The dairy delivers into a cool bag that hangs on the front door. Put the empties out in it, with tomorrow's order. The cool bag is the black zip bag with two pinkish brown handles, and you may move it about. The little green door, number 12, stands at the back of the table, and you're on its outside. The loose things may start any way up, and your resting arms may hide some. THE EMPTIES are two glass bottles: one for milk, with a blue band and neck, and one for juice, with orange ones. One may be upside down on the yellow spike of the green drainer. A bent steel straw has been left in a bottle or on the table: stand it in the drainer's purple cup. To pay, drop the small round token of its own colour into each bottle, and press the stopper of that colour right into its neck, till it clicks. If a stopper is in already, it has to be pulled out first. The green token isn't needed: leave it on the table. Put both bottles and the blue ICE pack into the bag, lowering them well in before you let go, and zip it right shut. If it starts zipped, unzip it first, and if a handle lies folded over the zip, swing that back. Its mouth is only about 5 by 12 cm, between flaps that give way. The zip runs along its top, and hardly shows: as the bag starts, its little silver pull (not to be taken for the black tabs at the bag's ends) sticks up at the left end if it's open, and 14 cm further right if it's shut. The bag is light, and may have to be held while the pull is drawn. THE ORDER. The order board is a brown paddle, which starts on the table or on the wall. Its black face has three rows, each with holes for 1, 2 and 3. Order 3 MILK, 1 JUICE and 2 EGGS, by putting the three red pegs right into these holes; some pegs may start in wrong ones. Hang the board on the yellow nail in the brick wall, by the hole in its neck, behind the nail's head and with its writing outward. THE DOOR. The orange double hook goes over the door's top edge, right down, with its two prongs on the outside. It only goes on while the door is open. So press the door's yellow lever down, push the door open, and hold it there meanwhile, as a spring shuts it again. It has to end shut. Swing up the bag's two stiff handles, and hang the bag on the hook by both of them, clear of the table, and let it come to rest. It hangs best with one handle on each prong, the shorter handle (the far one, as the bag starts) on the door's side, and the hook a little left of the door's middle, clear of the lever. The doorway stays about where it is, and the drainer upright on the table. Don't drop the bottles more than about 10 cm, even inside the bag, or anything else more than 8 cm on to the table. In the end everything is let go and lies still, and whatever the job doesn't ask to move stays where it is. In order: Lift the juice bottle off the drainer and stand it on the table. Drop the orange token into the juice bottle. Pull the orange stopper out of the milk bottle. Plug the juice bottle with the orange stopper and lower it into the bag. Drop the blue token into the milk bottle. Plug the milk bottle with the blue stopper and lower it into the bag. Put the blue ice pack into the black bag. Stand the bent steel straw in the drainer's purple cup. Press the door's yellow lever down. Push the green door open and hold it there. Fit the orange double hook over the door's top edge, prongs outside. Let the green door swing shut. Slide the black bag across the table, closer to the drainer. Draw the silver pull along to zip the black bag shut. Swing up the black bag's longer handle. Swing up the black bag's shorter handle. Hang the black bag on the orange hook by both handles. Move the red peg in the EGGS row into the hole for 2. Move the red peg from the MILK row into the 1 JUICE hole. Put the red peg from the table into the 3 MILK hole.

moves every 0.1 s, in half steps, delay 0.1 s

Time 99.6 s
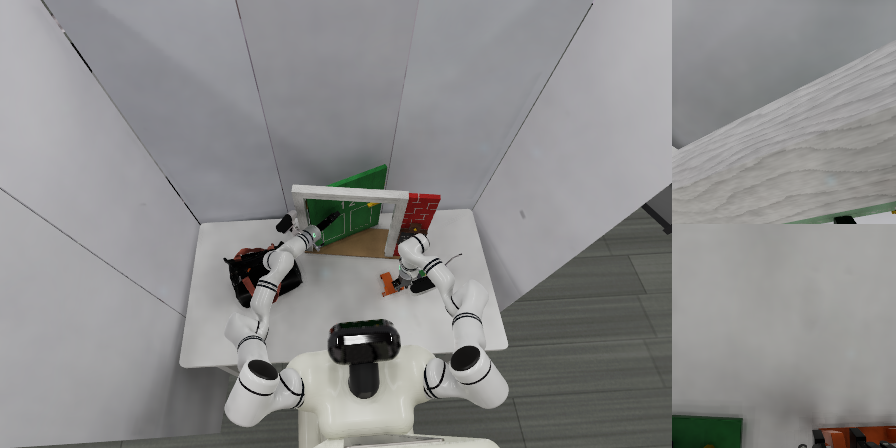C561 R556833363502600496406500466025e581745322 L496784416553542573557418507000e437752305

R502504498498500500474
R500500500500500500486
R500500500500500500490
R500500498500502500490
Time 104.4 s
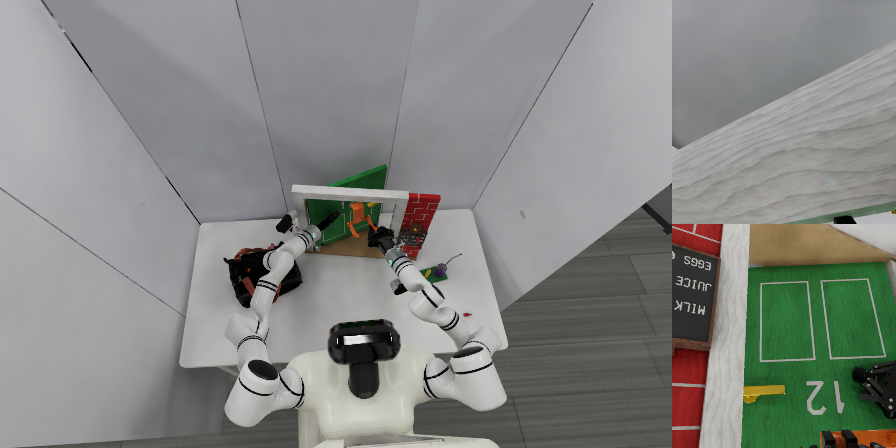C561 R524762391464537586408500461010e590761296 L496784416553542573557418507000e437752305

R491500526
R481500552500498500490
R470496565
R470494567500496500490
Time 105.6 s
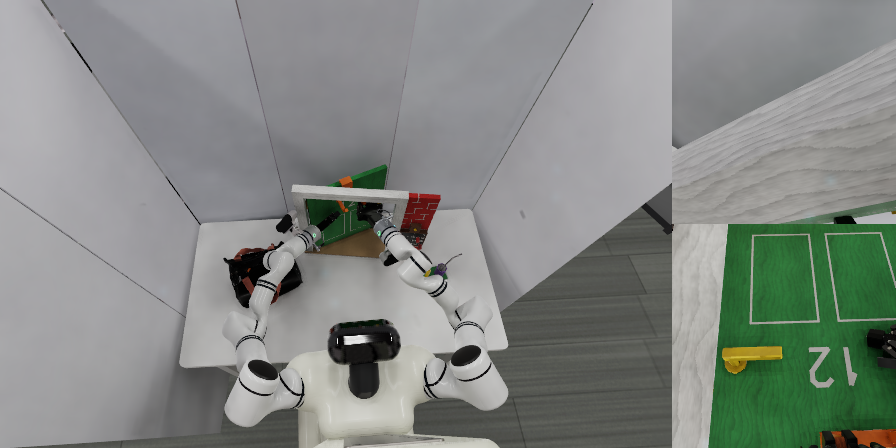C561 R515756413462537584409500459010e584751314 L496784416553542573557418507000e435752305

R477502519e489482522 L500500494
R488500512 L500502494
R496506504 L502506494
R496512500 L504510492
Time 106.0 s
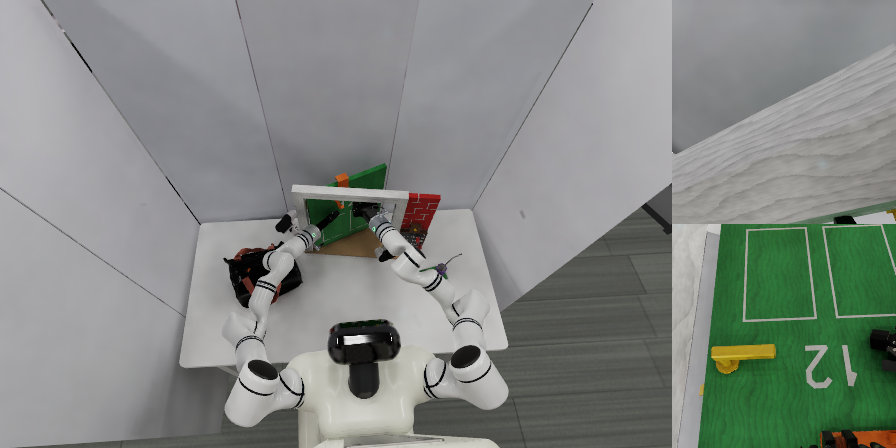C561 R512757415462537585409500459010e582750317 L495782416552541575557418506000e435752305

R496516498 L504510492e486492502
R496514498 L504512492e486492502
R498512498 L504512492
R498514498 L504508494
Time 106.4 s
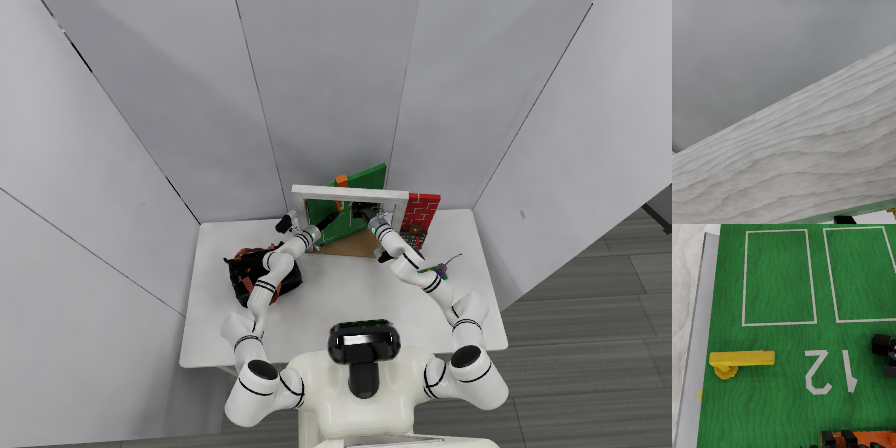C561 R512758415461536585409500458010e583751316 L495783416552541574557418506000e434751305

R498518498e506498502 L504508494
R498518498e506496502 L502506496
R500510500
R502506500
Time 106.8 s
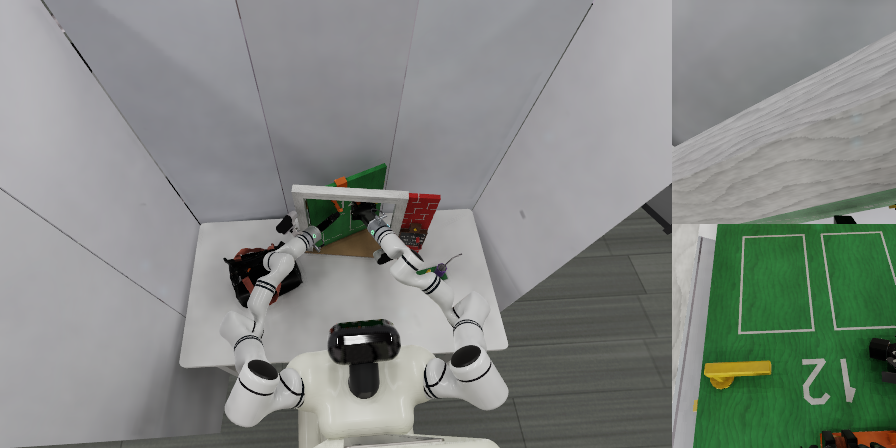C561 R511761415461537584409500458010e583751315 L496784415553542574557418506000e433751305

hold
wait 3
R502502500498502498514
R502500500498500498514
R500498502500500500512
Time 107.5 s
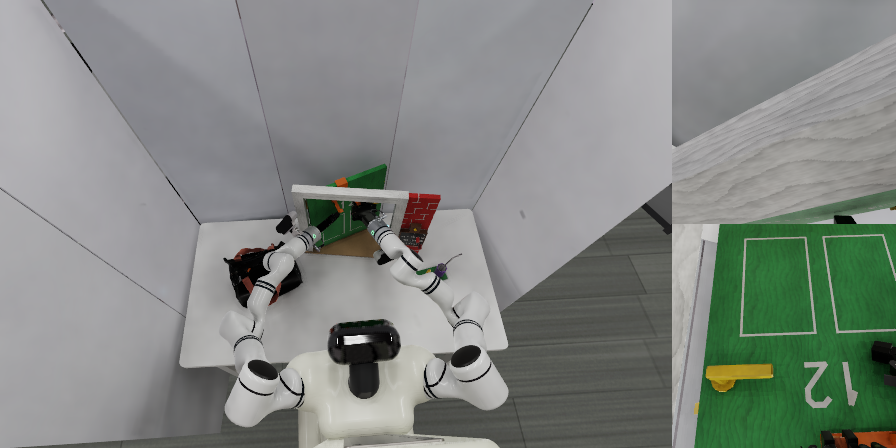C561 R511762415462538584409500459020e583751315 L496784415553542574557418506000e433751305

hold
L498498504
L498498504
L498498504
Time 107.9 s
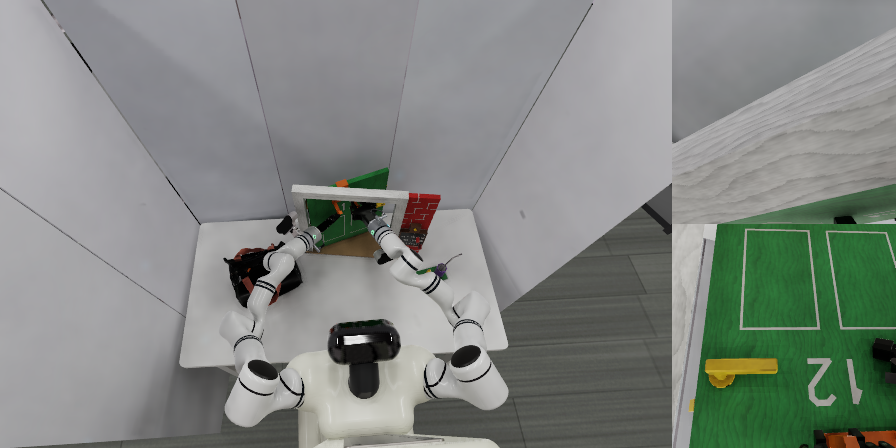C561 R512761415462537585409500459023e584751315 L496784415553543573556418507000e433751305

R509490476 L498498504
R519480452 L498498504
R527488445490504516517 L498498504
R531502445477508529517 L498496504
R534510443467510543510 L496496488502506500500
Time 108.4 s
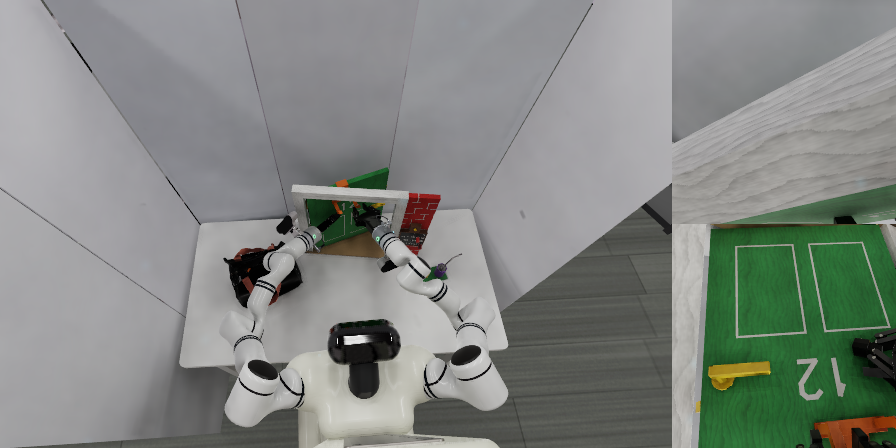C561 R515759404459539582409486462038e588754310 L496784415553543573556418507000e433751304

R534512441461512553500 L497496474502512500500
R536516441459514555500 L495500466500512500500
R534516439459512555500 L497502466500514500500
R520522440455514555500 L495502466498514500500
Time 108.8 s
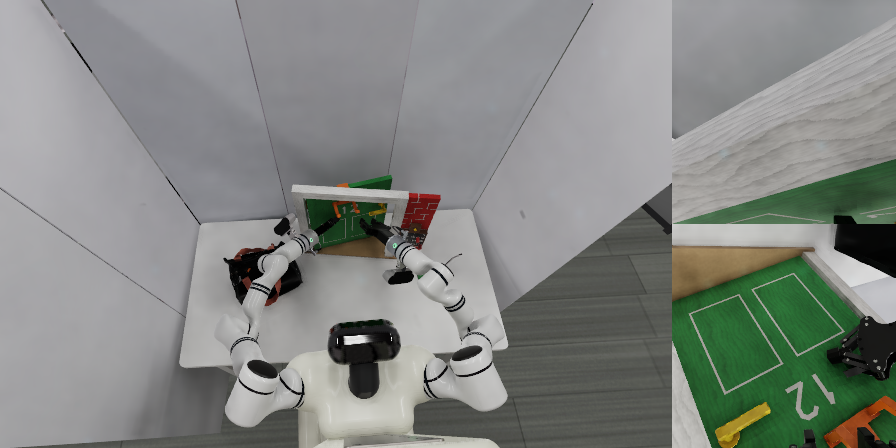C561 R521761392449544574421442480039e591758301 L496784409560542569558418500000e429751302

R509524444451516555500 L491500466498510498500
R485528450449516553500 L491498462500508500500
R473530455447518549500 L493500458
R463532457445518549500 L479500457506508512526
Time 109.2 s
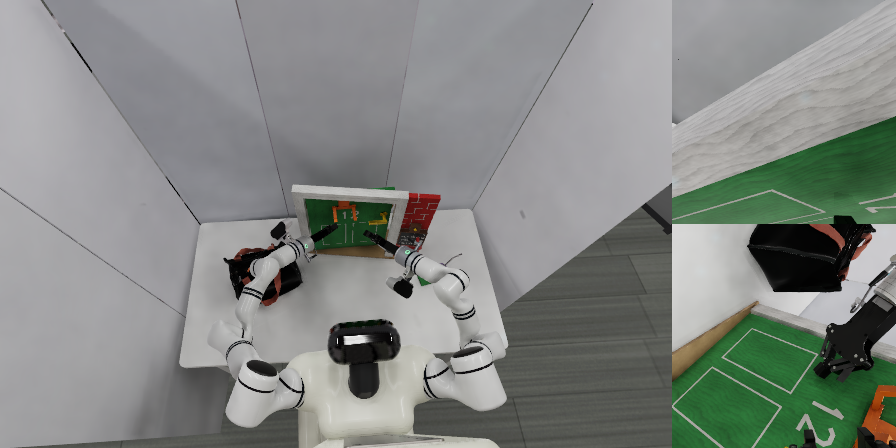C561 R520767382440548564449415517039e590761294 L495783401564542565557418498000e424751298

R463532459445516547500e486508488 L465502459513514522526
R457532461445516545500e492506492 L435496466527524543520
R457532465447516541500 L417494466536534561505
R449532471447516537500 L403490465542542571500
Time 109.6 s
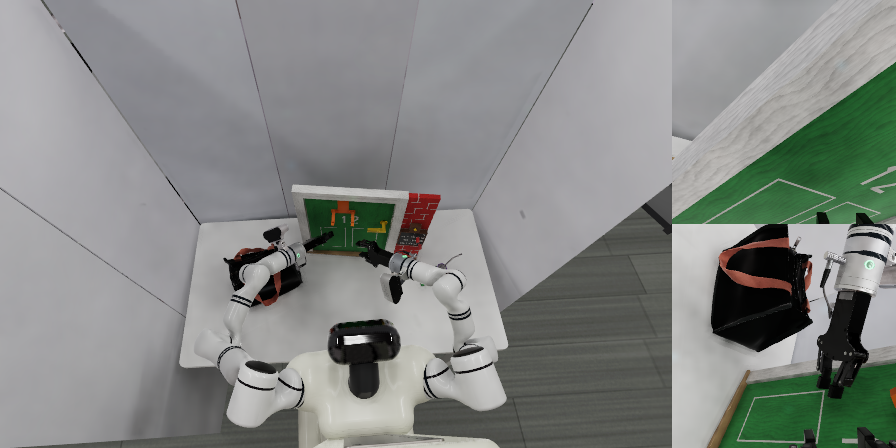C561 R512773374431550552483419556039e586764293 L484782394561548562575441471026e416748293

R443530476449516533500e478504505 L401492459542546575500
R432528484451514529500e482498516 L407490458540550573500
R428528488451512527500 L413490458540552573500e455456475
R424528490453514525500 L419488458538556571500e463458475
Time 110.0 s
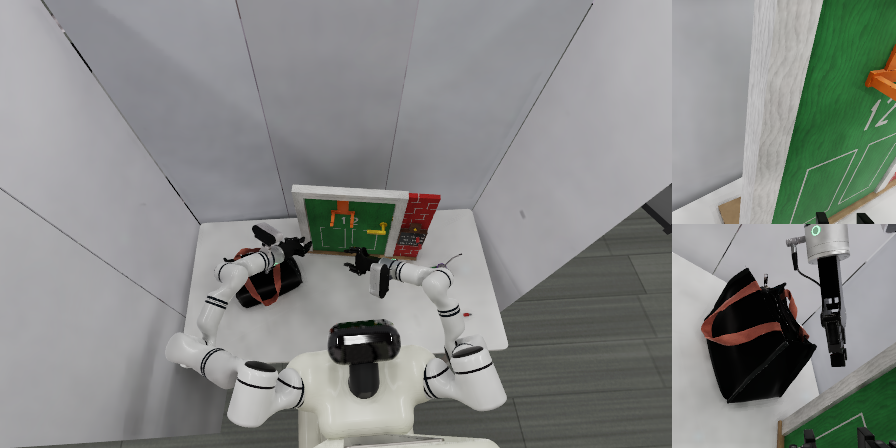C561 R500780370425552541507445583039e579764294 L465780385554561558573500432026e404738288

R422526490453514525500 L425490456536558571500
R422524494457512523500e479492525 L433488454534560569500
R422522500463510519500e487488532 L439488454532564569500
R426524506472506513500 L447488455528566567500
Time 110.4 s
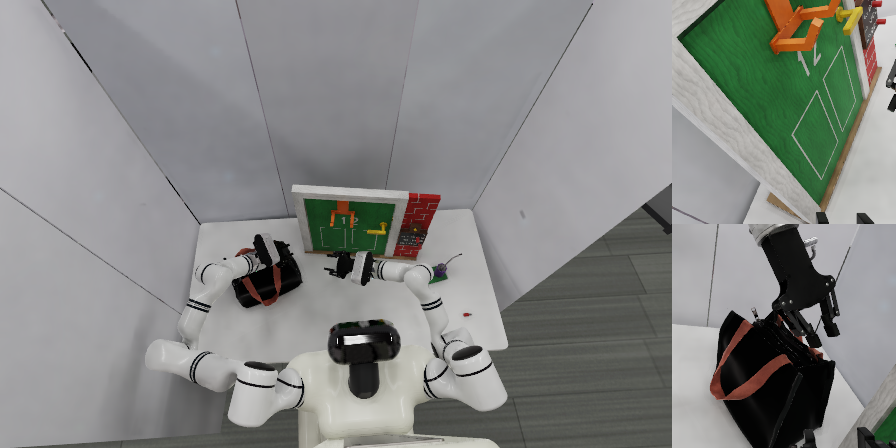C561 R484785369420551532522476594039e571764299 L452779376545572553522548415026e397728284

R422524510474506511500 L453486453526568567500
R414520512476506509500 L461486451524572565500
R414518514480506507500e467474543 L465486451522574563500
R430514512488502506500e479474539 L475486451520574559500e490466494
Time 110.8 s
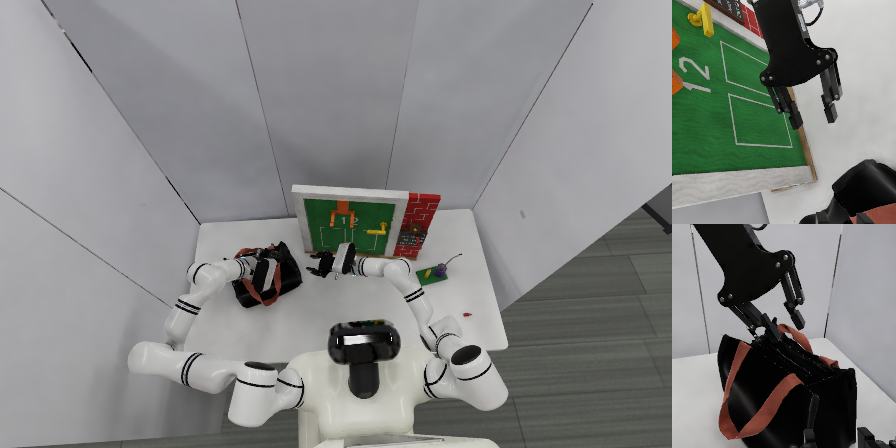C561 R468790372418550527529496596039e564760305 L444776366534582546453557433026e394718281

R448512513492502504500 L481488449518576559500e494470496
R476506511 L489490450515580556500
R490498502e514488518 L493486450513580554500
Re525488521 L501486454509574548500
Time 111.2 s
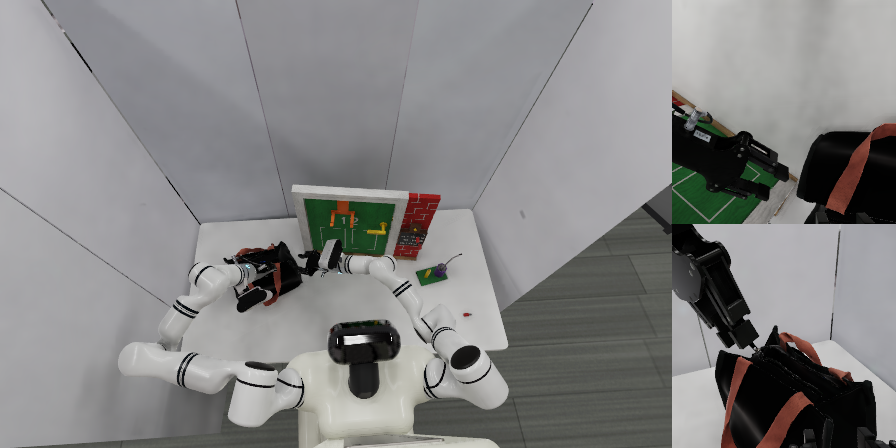C561 R460791372417550525529501596039e562757309 L442774355524589539407533483026e392711281

R506500506 L505490456505568544500
R504500506 L509488466505558534500
L509490470503550528500
Re523486521 L505494478501536522500
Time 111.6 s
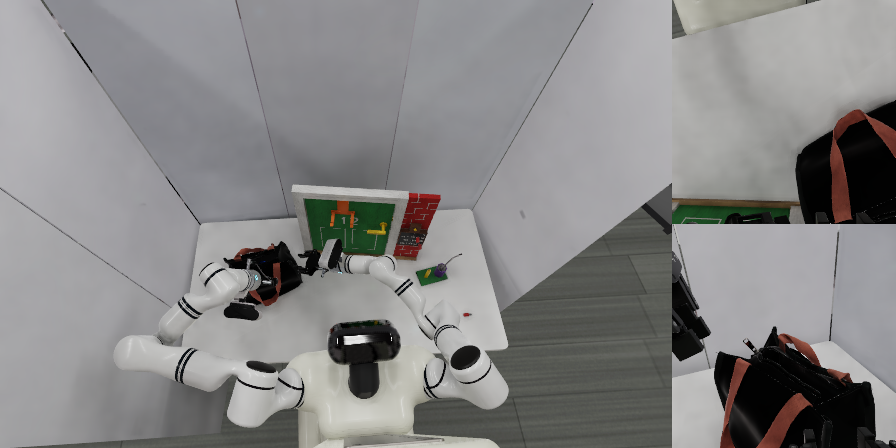C561 R461791373417550526530500595039e565756312 L443772347515593533404507526026e393705284

Re527482525 L504494484502526516500e506498514
R508500508 L502496492502514508500e502504508
R504500504 L504498498
R500504496
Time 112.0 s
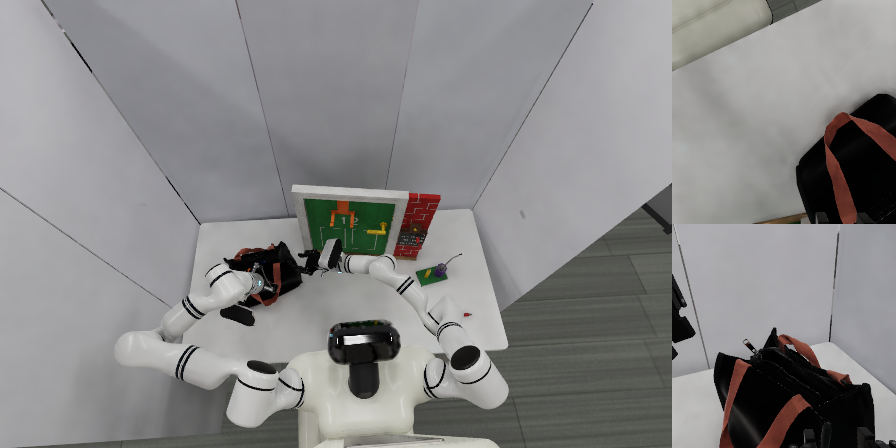C561 R461791373417550526530500596039e567755314 L443772345513594532407500536026e393704285

hold
hold
hold
hold
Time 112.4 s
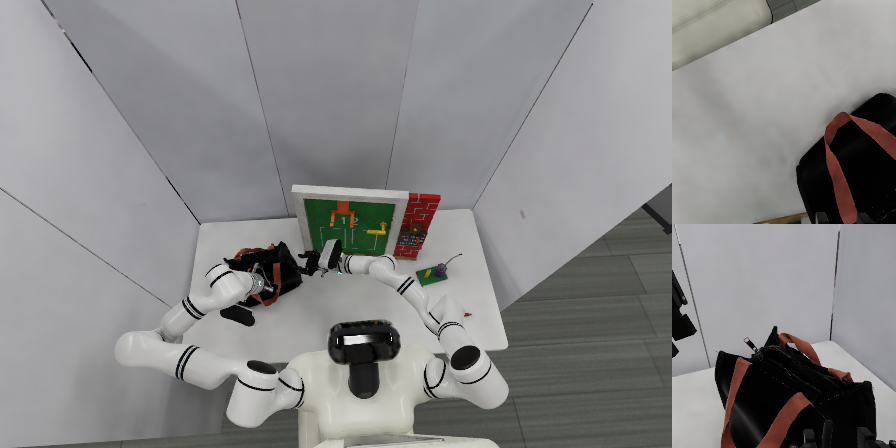C561 R461792373417550526530500596039e568754314 L444772345513594532407500536026e393704285

hold
hold
R478516503
R462530507
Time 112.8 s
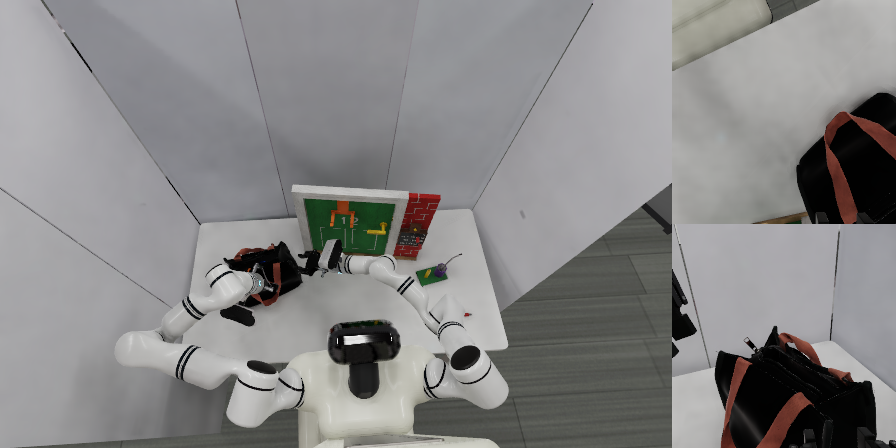C561 R460793374417550526530499595039e566754314 L444772345513594532407500537026e393704286

R466524499
R470516499e484482518
R472516503e485478522
R478516507
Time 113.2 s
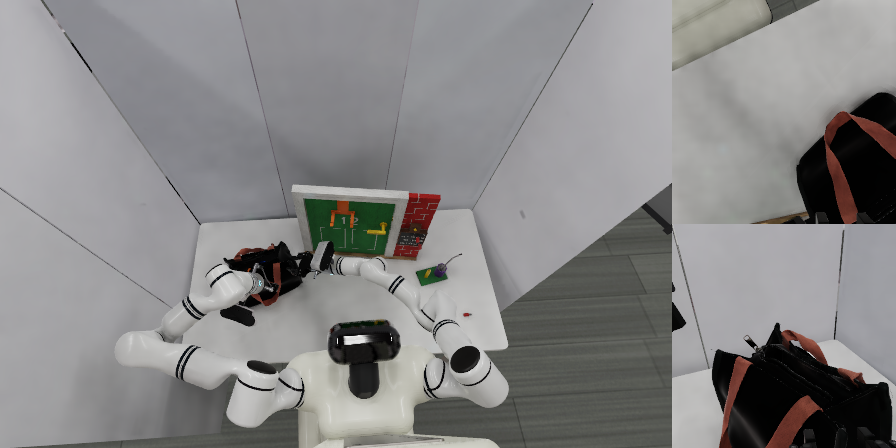C561 R453798374417550525529500596039e561752316 L444772345513594532407500537026e393704286

R482514508
R480510499
R484508500
R486506500e490484512
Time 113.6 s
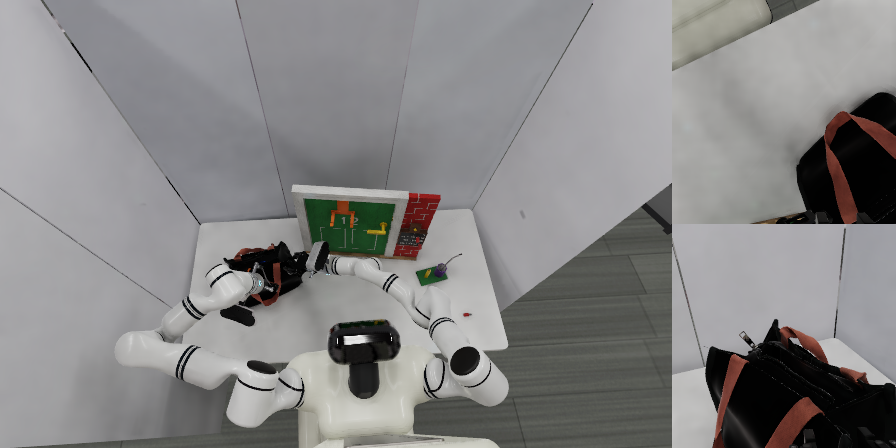C561 R451800375417550526529499596039e558749318 L444772345513594532407500537026e393704286

R486506500e492484514
R492506506
R492506508
R490504500
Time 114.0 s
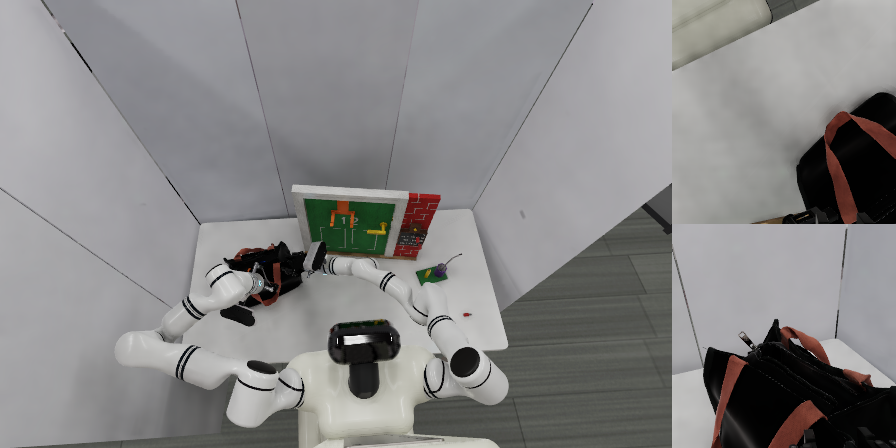C561 R449801376417550526530499595039e556747319 L444772345513594532407500537026e393704286

R492502496498498500461
R498502498500498500461
R498500496500500500474
R498500496500500500478
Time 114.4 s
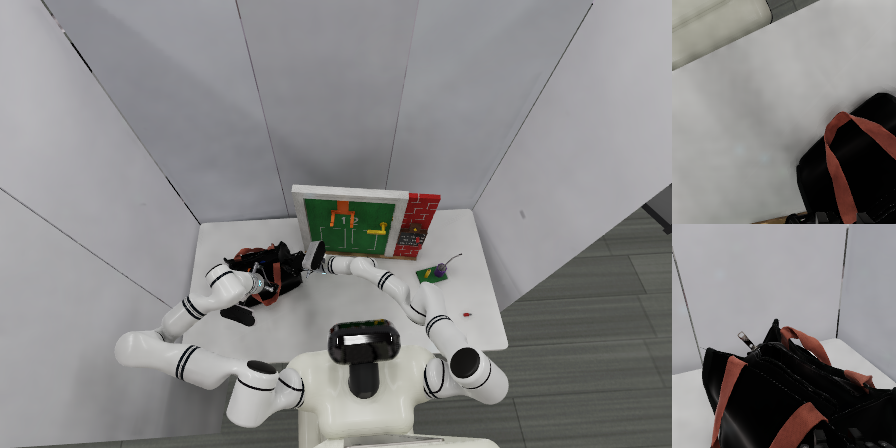C561 R448801376417550525529500596022e554747319 L444772345513594532407500537026e393704286

R498500498500500500479
R500502500500500500479
hold
hold
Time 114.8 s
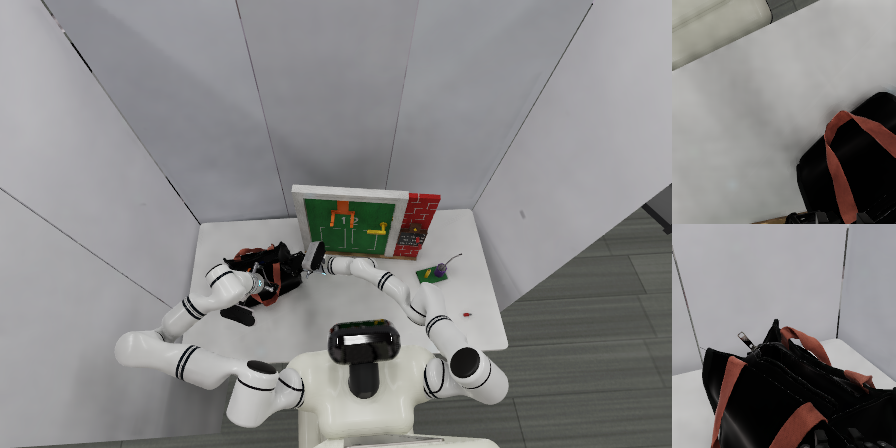C561 R448801376417550525529500596021e555747319 L444772345513594532407500537026e393704286

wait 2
R508494494
R516486490
R526486493
R532488497
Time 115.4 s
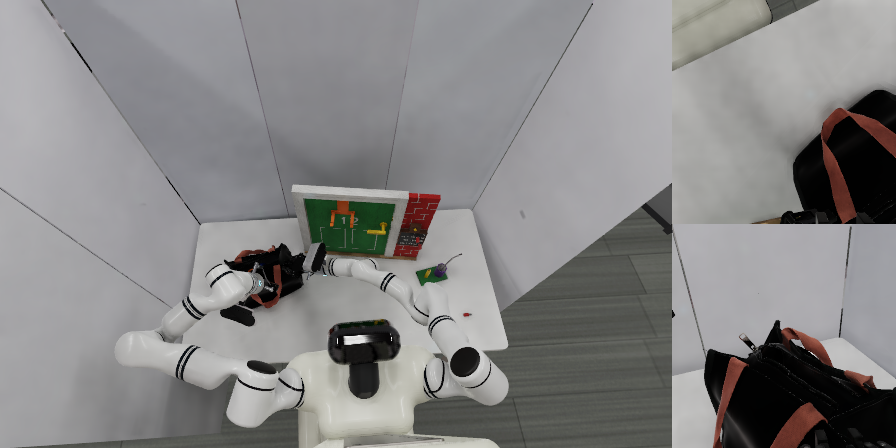C561 R450800374417550525529500596020e560748319 L444772345513594532407500537026e393704286

R548494489e566500508
R562496484e580500504
R572498486
R574498488
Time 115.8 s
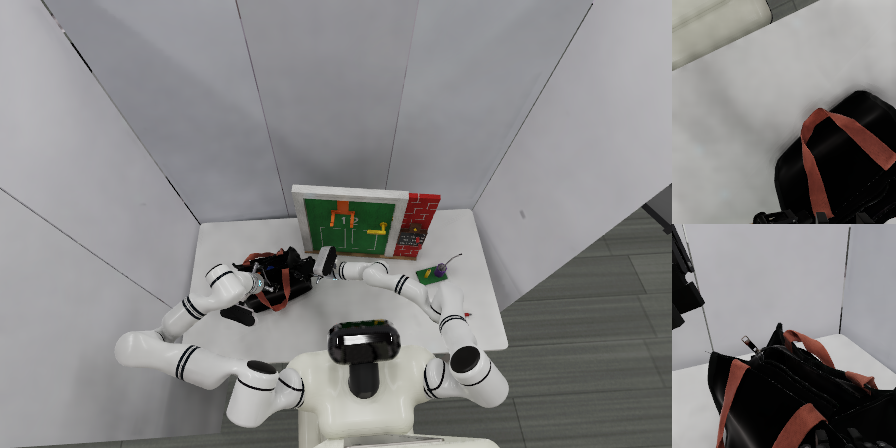C561 R460799369417550525529500596020e573749319 L444772345513594532407500537026e393704286

R573500482
R571502480
R571502478 L512504500
R571502478 L524508503
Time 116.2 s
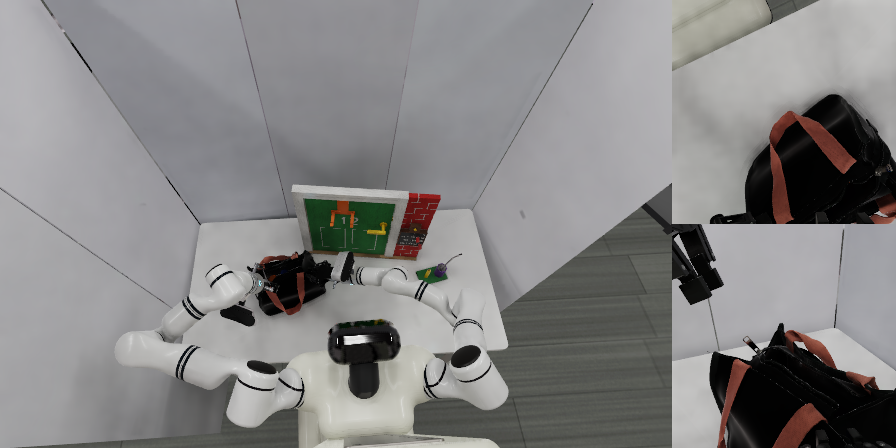C561 R473799365417550525529500596019e586750314 L444772345513594532407500536026e394704287

R569502476 L532512501
R569502474 L534510501
R567502472 L534510501
R567502470 L534510503
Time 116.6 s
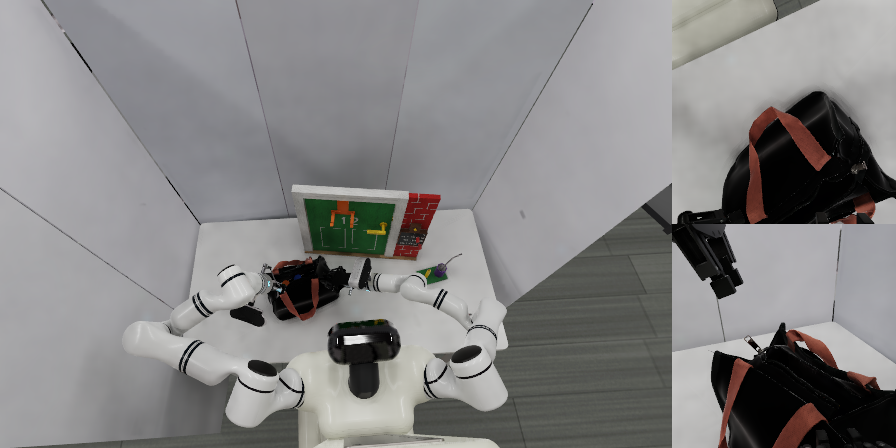C561 R486799359417550525529499596019e598750307 L451774346513594532407500536026e396706292

R567502468e549502447 L534512501
R567504468e546500443 L534512501
R565502468 L532510501
R565500468 L532510501
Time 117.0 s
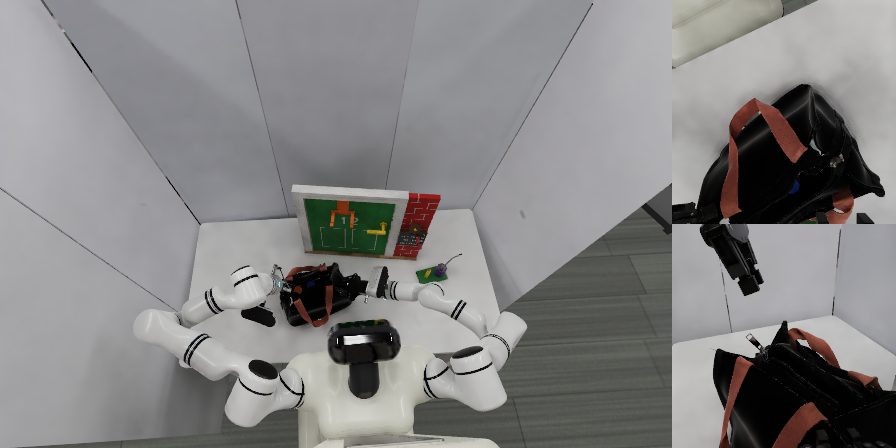C561 R498799352417550525528499596019e608750297 L457776346513594532407500536026e399708298

R563500468 L532512501
R557500471 L530510501
R541500479 L522506501
R532500485 L518506500
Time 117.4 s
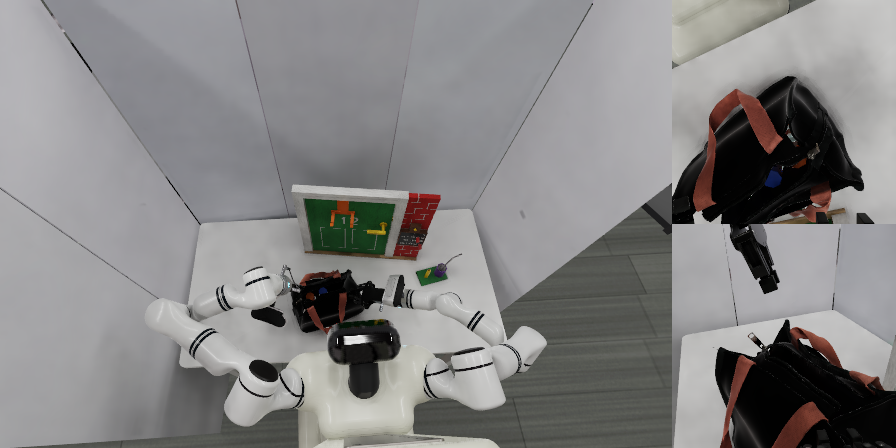C561 R509799346417550525529499596018e614747288 L463778346513594532407500536026e403710304

R530500485 L516506498
R528500485 L516506498
R524500487 L512506500
R518500492 L508504500
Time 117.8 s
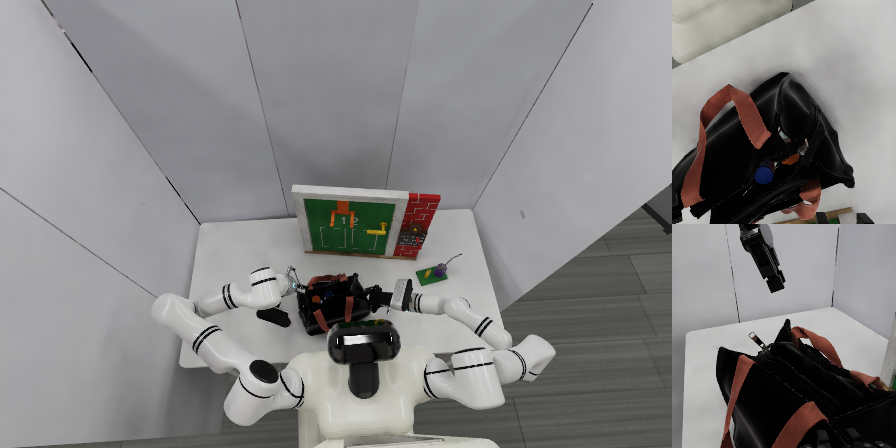C561 R514799343417550525529499596018e617746283 L466779346513594532407500537026e405711306

R514502494 L508504500
R512504494 L510506500
R512506494 L512506500
R514506494 L512506500
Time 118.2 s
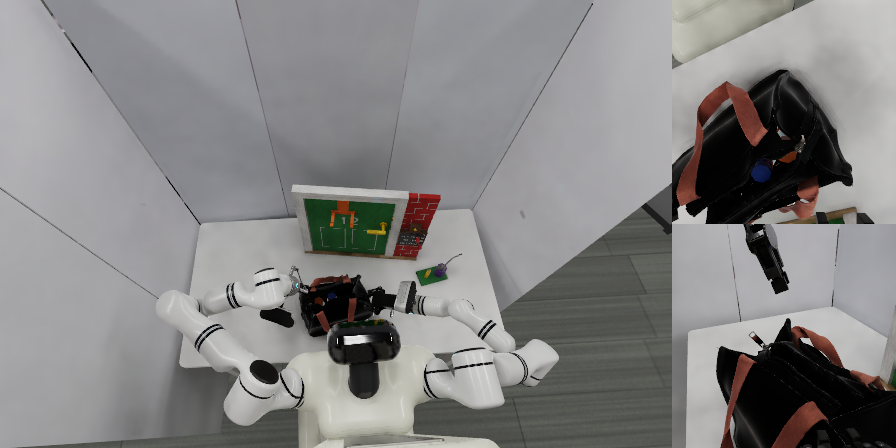C561 R516800342417550525529499596018e617746281 L468780346513594532407500537026e407711308

R514506496 L510504500
R512506496 L508504500
R508504498e496506492
R504502500
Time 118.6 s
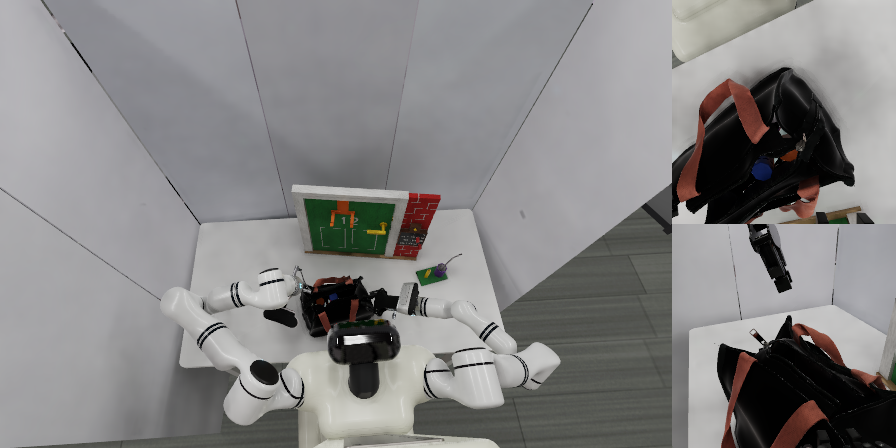C561 R517801341417550525529500596018e617746279 L470780347513594532407500537026e408712310

hold
hold
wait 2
L500512486496490502500
L503524472492482504500
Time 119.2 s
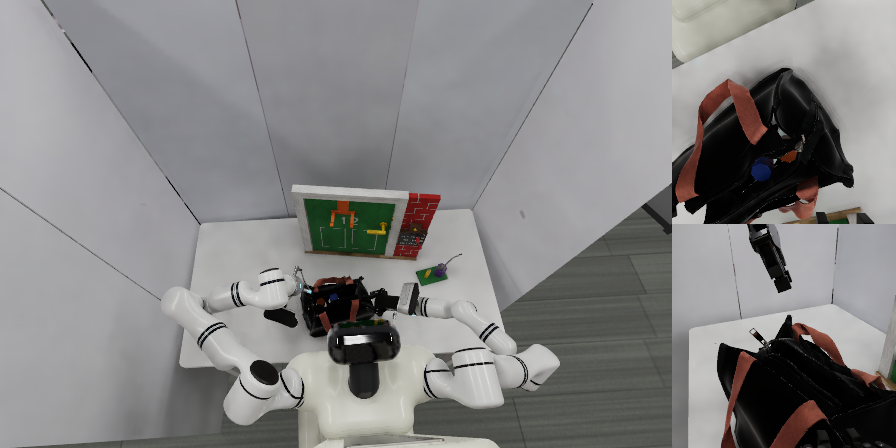C561 R517801341417550525529500596018e617747278 L469781346511594532405500532026e410713311

L511530462490478504500
L513532460488474504500
L513534458488476504500
L511530464490478502500
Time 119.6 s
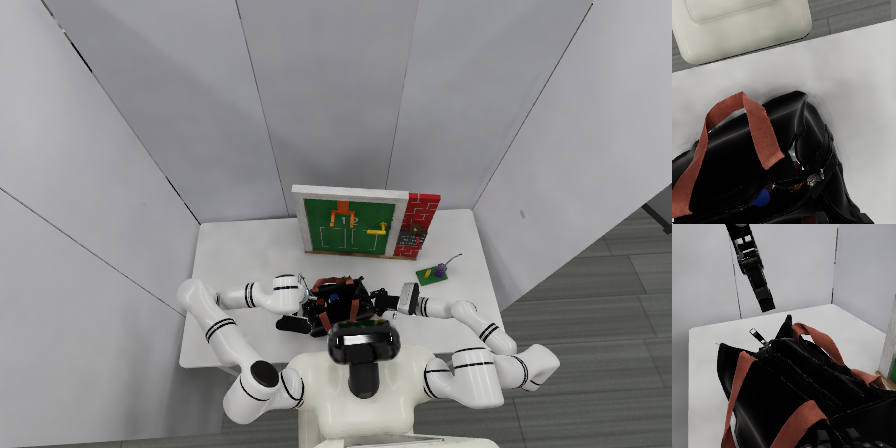C561 R517801341417550525529500596018e617747278 L471788338503597525401500513026e416716316

L507520476494486502500
L504520488496492502500
L504522492496494500500
L502522492496494500500
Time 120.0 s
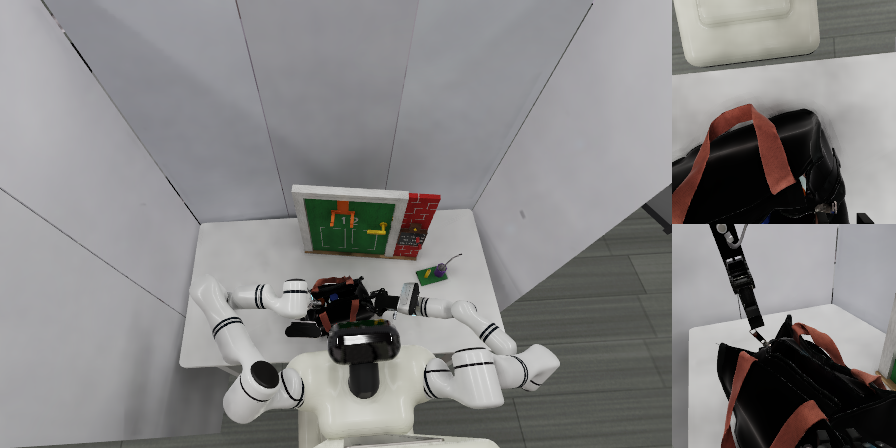C561 R517801341417550525529500596018e617747278 L472793334500598521400499505026e420720318

L502516494
L502512498
L502512500
L500514502
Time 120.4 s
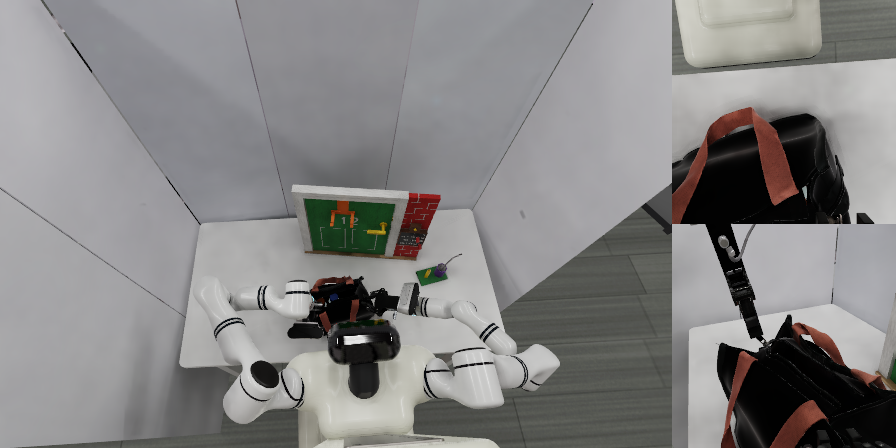C561 R517801341417550525529500596018e617747278 L472795334499598521400499503026e421722317

L502514502
L502514502
L502512500
L500506498500500500474
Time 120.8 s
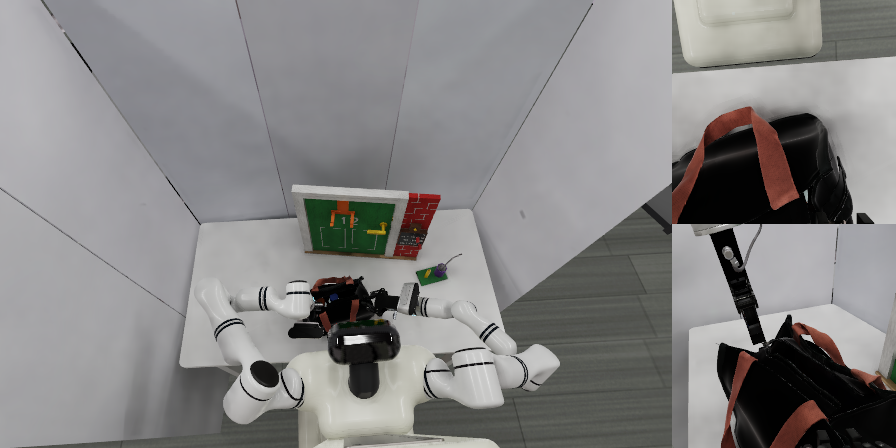C561 R517801341417550525529500596018e617747278 L472798335499598521400499503026e421723317

L500502498500500500474
L500500500500500500485
hold
L496500500
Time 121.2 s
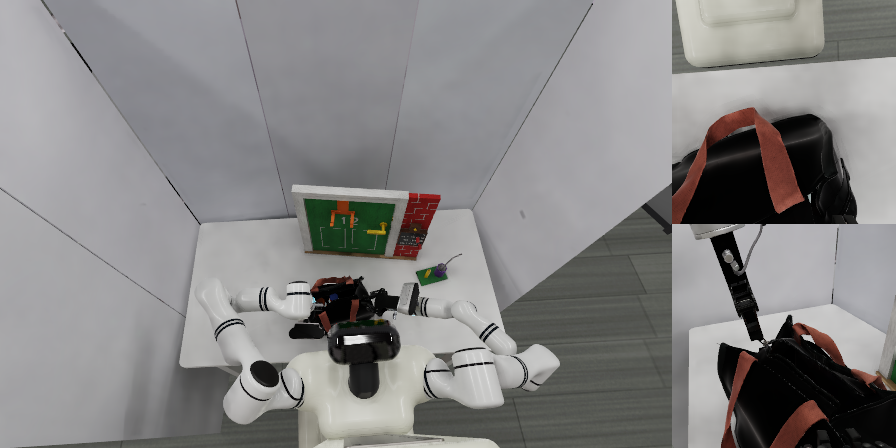C561 R517801341417550525529500596018e617747278 L472798334500598521400499504002e422724317

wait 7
L522500509
L546498515
L566496520
L577496520500504494499
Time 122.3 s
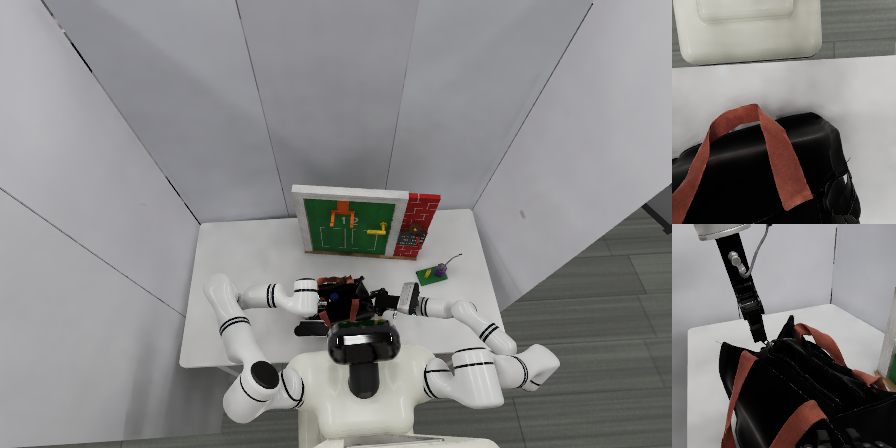C561 R518801342417550526530500596017e617747278 L477798337497598520400496502002e428724320

L579496520500504494499
L580496518500502494499
L580496518500502494499
L576496518502504494499
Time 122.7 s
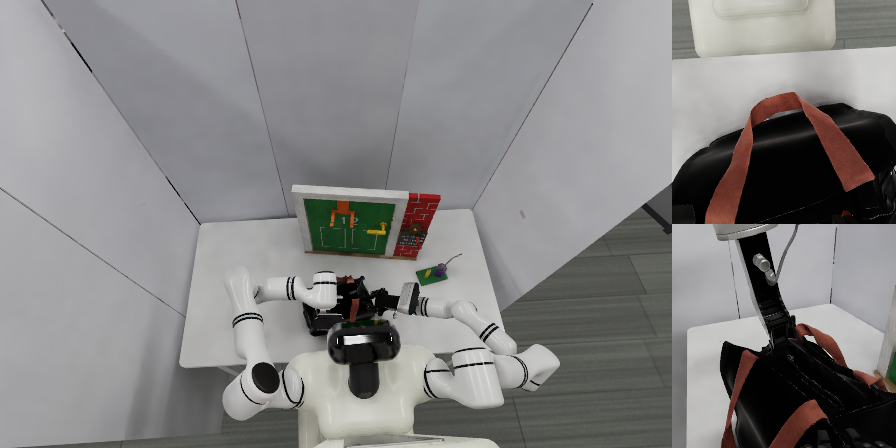C561 R518801342417550526530500596017e617747278 L489798341497598519400496502002e439723325

L556496511502504494499
L550496511
L550496511
L552496511
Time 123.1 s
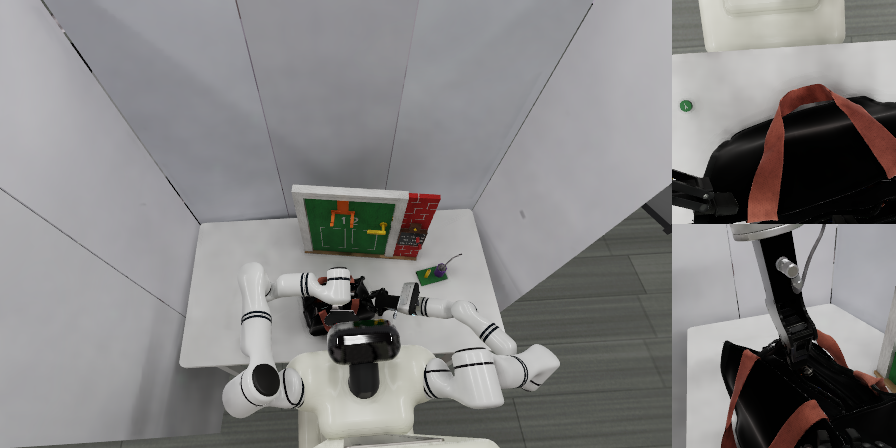C561 R518801342417550526529499596017e617747278 L497797343497598520400497503002e447723326

L542498509
L538498509
L534498509
L530498507
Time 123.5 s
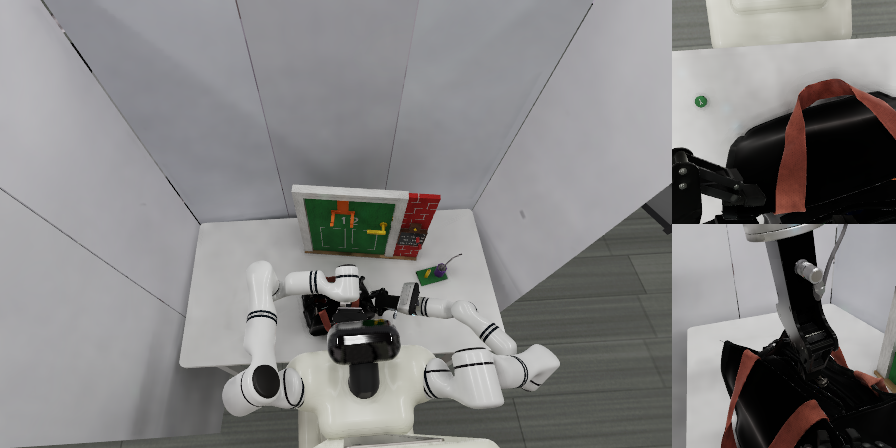C561 R518801342417550526529499596017e617747278 L501797344498598520400497503002e451722327

L528498507
L528498507
L528498507
L528498507
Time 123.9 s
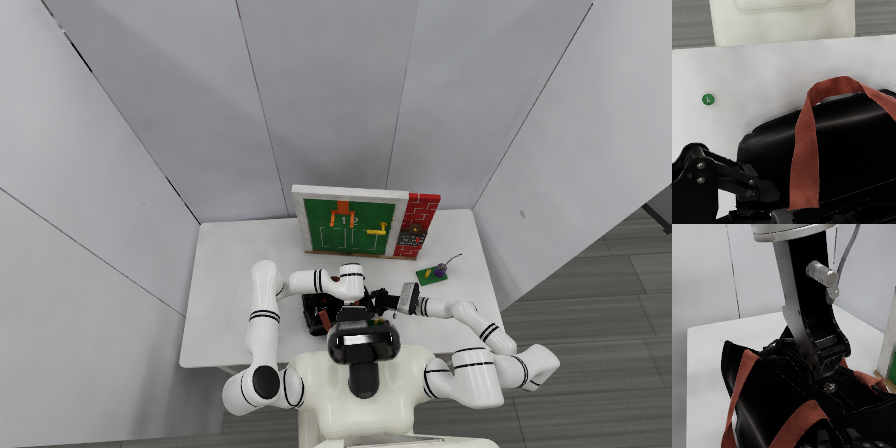C561 R518801342417550526529499596017e617747278 L504797345498598520400497503002e454722327

L524498507
L518498504
L514498504
L514498502
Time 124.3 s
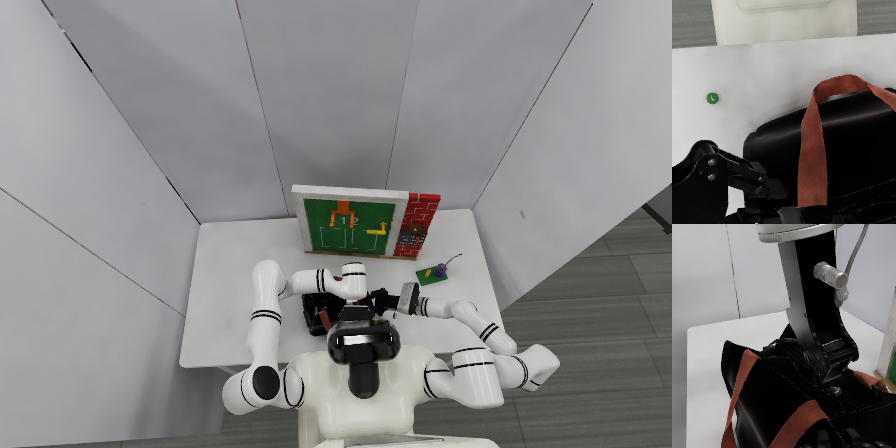C561 R518801342417550526529499596017e617747278 L505797345498598520400497503002e455722327

L514498502
L514498504
L510500502
L506500502
L504500502
